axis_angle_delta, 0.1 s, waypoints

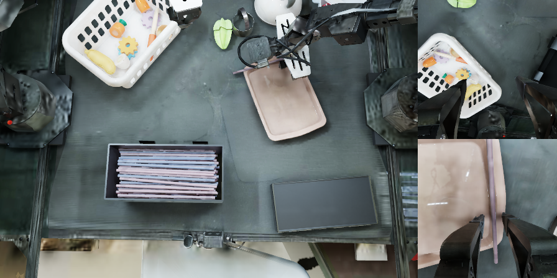R 131 -165 21, 11 18 -98, 95 26 16, 20. L 116 65 280, 1 0 -100, -96 -27 -1, 62. Camera -250 -8 838, 21 3 -98, 1 -100 -3

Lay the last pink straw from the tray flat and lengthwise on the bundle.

right position: -0.2 -0.2 0.0; rotation: -0.89 0.36 -0.28 0.7; gripper: 1.8
left position: 0.1 0.0 0.0; rotation: -0.06 0.49 0.87 0.1; gripper: 6.1
